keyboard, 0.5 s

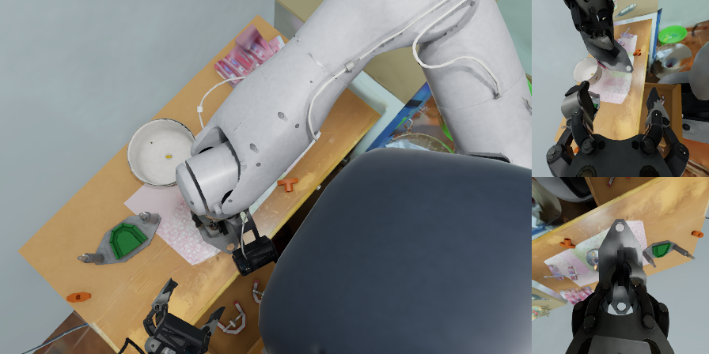R -87 775 79, -10 99 -13, -87 -15 -47, 11. L -123 760 -59, 34 42 84, 84 27 -47, 89. Camera 1087, 0 98 20, 100 0 0

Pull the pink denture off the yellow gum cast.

R> d1 f1 x11 L> a23 r21 w35 i5 e15 j3
